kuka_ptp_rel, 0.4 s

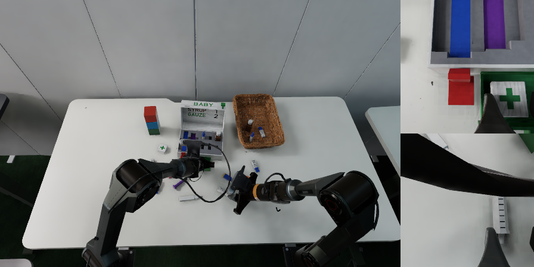R joints 32 98 -25 -51 -19 23, 235 -100 56, 29 50 -81, 86 -51 0, 36. L joints -44 123 -66 61 23 -92, 377 50 37, 52 -5 -85, -11 -99 -1, 36. Camera -89 43 963, 55 -2 -84, -2 -100 1

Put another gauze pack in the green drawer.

L: PTP_REL {A1 0.00, A2 0.02, A3 0.00, A4 -0.14, A5 0.00, A6 -0.09}
L: GRIP(47.5)
